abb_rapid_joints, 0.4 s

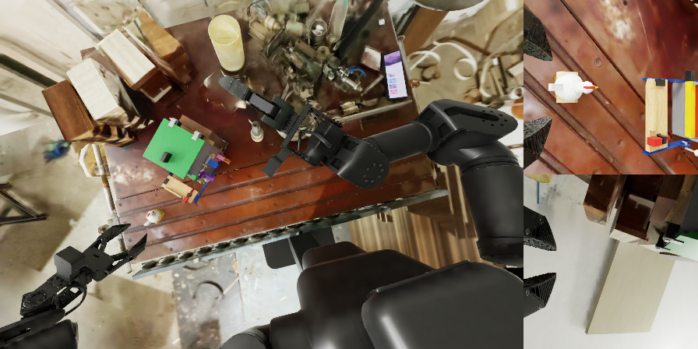R joints -65 -26 86 -121 57 44 27, 509 167 320, 73 68 -4, -17 24 95, 28. L joints -57 121 -94 -90 51 -11 -55, 210 613 95, 35 -35 -87, -70 -72 1, 66. Camera 288 136 700, 1 1 -100, -25 -97 -1
T_ROB_R: MoveAbsJ [-65.3,-26.2,85.9,-121.4,56.9,44.3,27.0], vmax, fine, tool0;
T_ROB_R: g_MoveTo 28.0;
T_ROB_L: MoveAbsJ [-57.1,120.7,-94.0,-90.3,51.0,-10.9,-54.9], vmax, fine, tool0;
T_ROB_L: g_MoveTo 66.0;

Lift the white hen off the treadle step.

T_ROB_R: g_MoveTo 29.6;
T_ROB_L: MoveAbsJ [-57.1,121.0,-93.9,-90.2,51.0,-10.9,-55.1], vmax, fine, tool0;
T_ROB_L: g_MoveTo 66.5;
